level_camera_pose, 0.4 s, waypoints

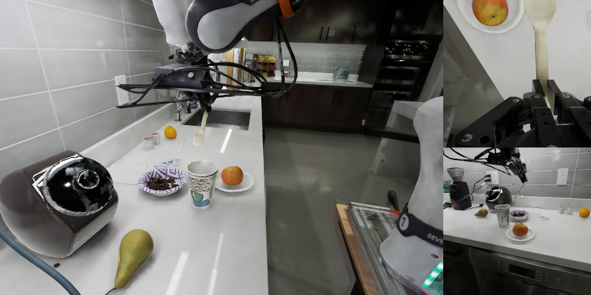R -41 159 666, 20 87 46, -92 1 38, 12. Camera 422, 1 40 92, 100 -4 0
R490540416520587546408501538012

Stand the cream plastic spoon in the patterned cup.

R492537394530569566409500541000
